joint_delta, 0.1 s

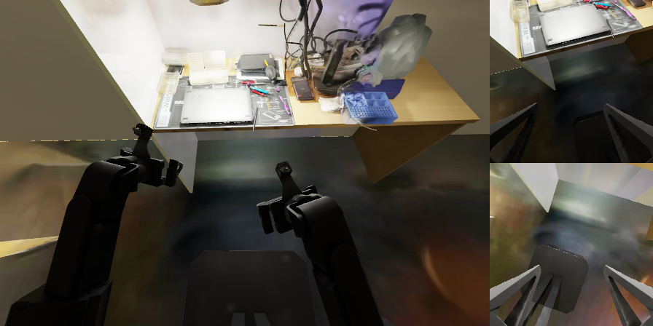R joints 16 -1 22 -126 7 1 86, 360 -71 130, 40 15 -90, 33 -94 -1, 99. L joints -7 -19 4 115 23 -10 -66, 478 254 145, 65 -17 -74, -26 -97 0, 100. Torso joints 40. Base. Camera 219 26 594, 50 0 -87, 0 -100 1

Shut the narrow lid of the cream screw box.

R500500500500500500500499 L500500500500500500500499 B510499501
